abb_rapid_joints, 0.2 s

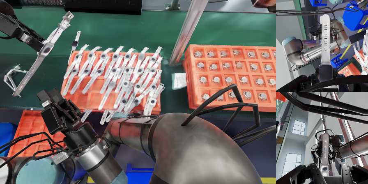R joints 157 -58 119 -270 -117 62, 210 229 372, 72 54 43, -48 -6 88, 45. L joints 92 -88 85 -29 -141 86, 315 241 428, -50 -80 -33, 48 6 -88, 35. Camera 75 -5 710, 39 1 -92, 1 -100 -1
T_ROB_R: MoveAbsJ [157.5,-58.1,119.4,-269.8,-117.3,62.3], vmax, fine, tool0;
T_ROB_R: g_MoveTo 44.9;
T_ROB_L: MoveAbsJ [92.0,-88.5,85.5,-28.6,-141.4,86.1], vmax, fine, tool0;
T_ROB_L: g_MoveTo 35.0;

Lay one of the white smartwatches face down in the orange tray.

T_ROB_R: g_MoveTo 45.0;
T_ROB_L: MoveAbsJ [91.9,-88.6,85.5,-28.3,-141.4,86.3], vmax, fine, tool0;
T_ROB_L: g_MoveTo 0.2;
